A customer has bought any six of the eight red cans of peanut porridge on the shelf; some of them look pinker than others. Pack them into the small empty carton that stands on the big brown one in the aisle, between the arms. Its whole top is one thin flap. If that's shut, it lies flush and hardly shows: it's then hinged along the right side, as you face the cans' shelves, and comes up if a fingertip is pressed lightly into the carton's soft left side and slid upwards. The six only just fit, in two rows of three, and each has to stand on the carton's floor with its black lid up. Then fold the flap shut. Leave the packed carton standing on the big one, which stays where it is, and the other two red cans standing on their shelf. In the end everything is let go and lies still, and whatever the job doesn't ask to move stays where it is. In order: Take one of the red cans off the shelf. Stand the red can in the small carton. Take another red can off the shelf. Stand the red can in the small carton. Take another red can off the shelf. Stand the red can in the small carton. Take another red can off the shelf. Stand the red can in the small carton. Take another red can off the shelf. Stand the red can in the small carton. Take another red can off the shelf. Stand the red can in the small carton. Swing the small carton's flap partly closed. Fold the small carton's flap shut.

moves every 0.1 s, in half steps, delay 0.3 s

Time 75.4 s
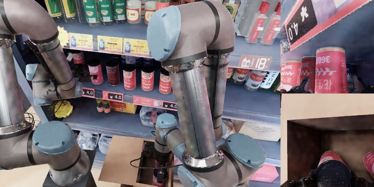C543 R522718344498597476517524596065 L438654462581534547450500587088

R500504498 L516504509
R500502498500500500514 L512502508
R500502500500500500513 L507500505
R500500500500500500513 L505500503500500500460
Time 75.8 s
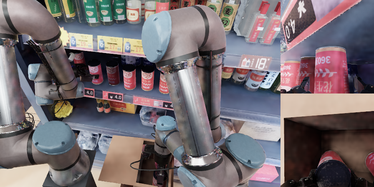C543 R522720344498597476517524596065 L440654463581534547450500587088

R500500500500500500513 L502500502500500500460
R498490502500500500511 L502500502500500500460
R499482504
R499476506 L500500500500500500460
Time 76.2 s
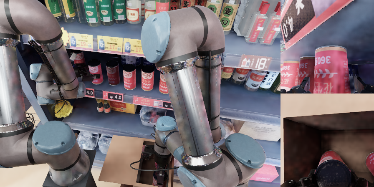C543 R522720343498597476517524596072 L442655463581534547450500587088

R500472508 L500500500500500500460
R502472508 L500500500500500500460
R502474508 L500500500500500500460
R501478506
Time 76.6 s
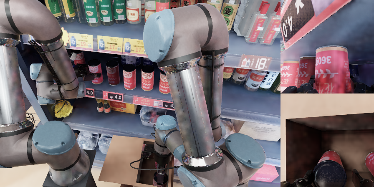C543 R522718344498597476517524596078 L442655464581534547450500586066

R502472508 L500488500
R502466508 L500476500
R503460512 L500464500
R503456512 L500454500
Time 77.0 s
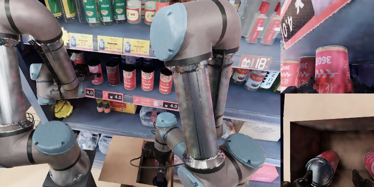C543 R522716344498597476517524596078 L442655464581534547450500586066

R502466510 L500462498
R502476508 L500472498
R503486505 L500484498
R503492503 L500490498
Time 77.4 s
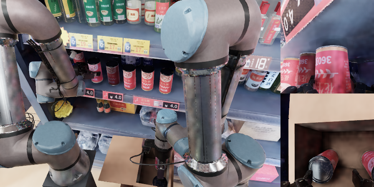C543 R522711345498597476517524595078 L442652464581534547450500586066

R502496502 L500494498
L500496500
hold
hold
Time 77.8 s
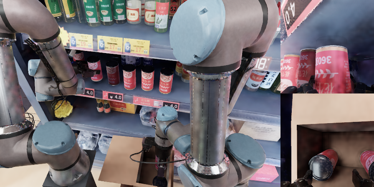C543 R522709346498597476517524595078 L442649464581534547450501586066

hold
hold
R499490504 L502500489
R499478506 L505498476500504500490
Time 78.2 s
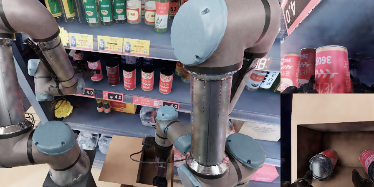C543 R522708346498597476517524596078 L442649463581534547450500586066

R498466511 L507498466
R499460513 L509496457500508500490
R497456515 L510496455500508500490
R498456517 L512496452500508500490
R496456519502500500510 L514498452500510500490
R495456522504500499510 L516500451500510500490
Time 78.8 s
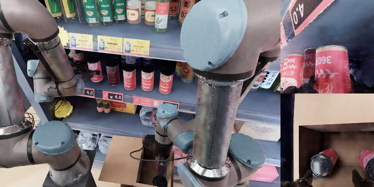C543 R522705347498597476517524595078 L442648460582534546451500587066

R495454522504500499510 L518500453500510500490
R493456522504500499510 L518500453500510500490
R493456522 L522500454498508500490
R493456522 L525500455498508500490
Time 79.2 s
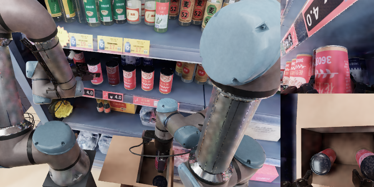C543 R522700349498597476517524596082 L444648454584534543455500589066

R493456522504500499500 L527500457498508500490
R493456524 L529500457500510500490
R491456525 L529500457500510500490
R491456525504500501500 L528500459500510500490
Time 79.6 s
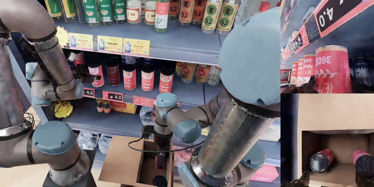C543 R521695352498597477517523596087 L446648450585534540458500591066

R491456525 L530502460500510500490
R491456525504500501500 L532502462500510500490
R491456525506500499500 L534502462500510500490
R491456525 L534500462500508500490
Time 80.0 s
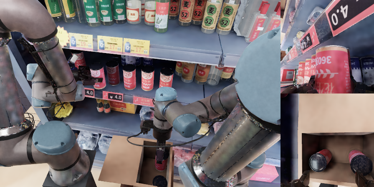C543 R520689355498598479517521596087 L450648444587534536462500592066

R491456525 L535500463500508500490
R491456525504500499500 L535500463500508500490
R491456525504500501500 L535502463500508500490
R493458524 L535502463500508500490
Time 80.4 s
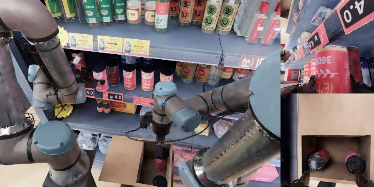C543 R520684358499598481517519597087 L454648439588534532465500594066

R493458524504500501500 L535502465500508500490
R493458524 L535502465500510500490
R491458525506500499500 L537502465498510500490
R491456525 L537502465498510500490
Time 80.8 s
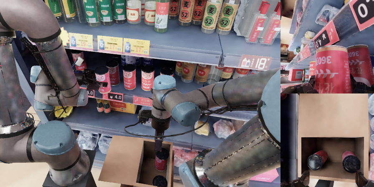C543 R519679360499598482517518597087 L458648435589534530469500595066

R491456525 L537502465498508500490
R491456525504498499500 L538502467500508500490
R491456525504498501500 L538502467500508500490
R491458525 L536502467500508500490
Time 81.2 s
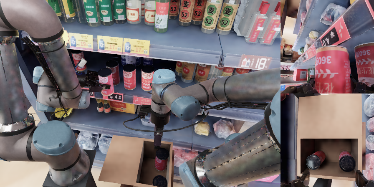C543 R518674363499599484518516597087 L462648431590534526472500596066

R491458525506500501500 L538504467500508500490
R491458525 L538504467500508500490
R492456526 L538504467498508500490
R491456525504500499500 L538504467498510500490
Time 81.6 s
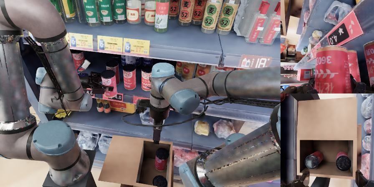C543 R517669366499599486517514598087 L467648427591534523476500597066

R491456525 L538504467498510500490
R491456525504500499500 L538504467498510500490
R491456525506500499500 L540504467500508500490
R491458525 L538502469500508500490
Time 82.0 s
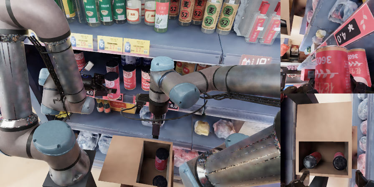C543 R516664369499599488517512598087 L471648423592534520479500598066

R491458525 L538502469500508500490
R491456525504500501500 L538502469498508500490
R491456525 L538504469498508500490
R491456525504500501500 L538504469498508500490
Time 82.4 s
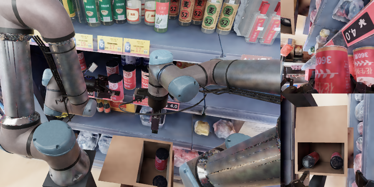C543 R515659372500599489517511598087 L476648419593534516483500599066

R491456525506500501500 L540504468498508500490
R492456526 L540504468500510500490
R492456526 L540504468500510500490
R491458525504500499500 L538504469500510500490
